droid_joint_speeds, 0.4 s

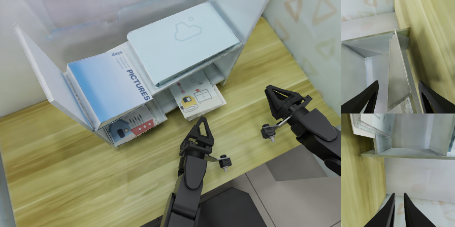R joints 5 37 22 -89 55 -9 10, 429 -308 145, 98 12 -17, 17 2 99, 13. L joints 13 -1 -46 61 -89 11 -6, 438 -102 79, 78 -61 -14, 0 22 -97, 60. Camera 310 53 704, 30 -14 -94, -43 -90 0

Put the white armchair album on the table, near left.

[0.00, 0.00, 0.00, 0.00, 0.00, 0.00, 0.00, 0.86, 0.22, 0.06, 0.02, -0.31, 0.09, 0.12, 0.12, 0.39]
